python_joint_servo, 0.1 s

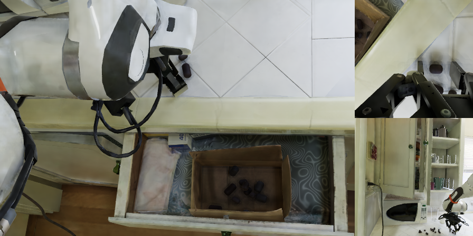R joints -3 20 -21 -119 11 138 45, 535 -241 19, -1 0 -100, 97 23 -1, 42. Camera 174 -311 711, 38 11 -92, -35 -90 -26
arm.servo_j([-0.058, 0.355, -0.373, -2.073, 0.187, 2.411, 0.786])
arm.gripper.move(0.042)

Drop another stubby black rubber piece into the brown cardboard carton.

arm.servo_j([-0.057, 0.351, -0.374, -2.075, 0.185, 2.409, 0.786])
arm.gripper.move(0.038)
